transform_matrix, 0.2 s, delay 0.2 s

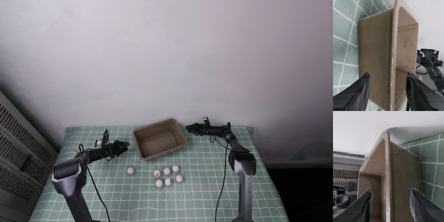R 554 -146 106, 32 88 -34, 13 -40 -91, 39. L 431 236 106, 51 -78 -36, 14 -34 93, 40. Camera -79 31 950, 68 -3 -73, -2 -100 2
right matrix: 0.937 0.129 0.324 0.554 -0.250 -0.398 0.883 -0.146 0.243 -0.908 -0.341 0.106; gripper: 0.039
left matrix: 0.846 0.139 0.514 0.431 0.528 -0.341 -0.778 0.236 0.067 0.930 -0.362 0.106; gripper: 0.040

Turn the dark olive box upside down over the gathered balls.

right matrix: 0.937 0.135 0.321 0.553 -0.248 -0.388 0.887 -0.145 0.244 -0.912 -0.330 0.107
left matrix: 0.851 0.129 0.509 0.430 0.521 -0.332 -0.787 0.233 0.067 0.934 -0.350 0.108
